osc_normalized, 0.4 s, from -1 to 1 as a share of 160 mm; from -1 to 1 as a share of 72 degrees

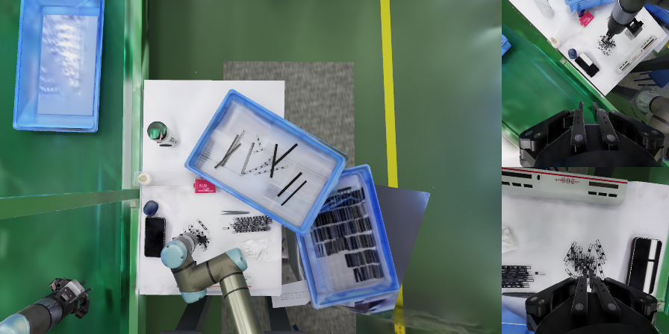R 479 154 70, 0 0 -100, -7 100 0, 7. L 369 440 349, 0 1 -100, -72 -70 0, 23. Camera 707 -73 1323, 4 0 -100, 0 -100 0

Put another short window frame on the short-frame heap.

[-0.008, 0.004, -0.096, 0.000, 0.000, 0.000, 0.85, 0.000, 0.000, 0.000, 0.000, 0.000, 0.000, 0.48]
